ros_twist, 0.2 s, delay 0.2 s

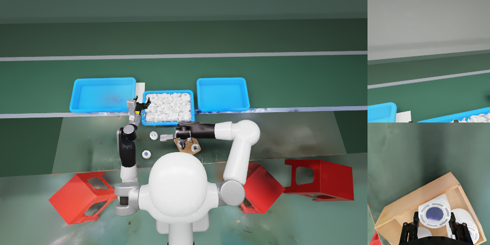R 314 -32 55, -2 0 -100, 100 -4 -2, 51. L 561 216 267, 95 -18 -27, -18 -98 0, 69. Camera 56 -20 1273, 32 -2 -95, -3 -100 1

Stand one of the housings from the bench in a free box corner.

right_twist: {linear: {x: 0.029, y: 0.014, z: -0.001}, angular: {x: 0.01, y: -0.01, z: -0.44}}
right_gripper: {position: 0.011}
left_twist: {linear: {x: 0.000, y: 0.000, z: 0.000}, angular: {x: 0.00, y: 0.00, z: 0.00}}
left_gripper: {position: 0.069}
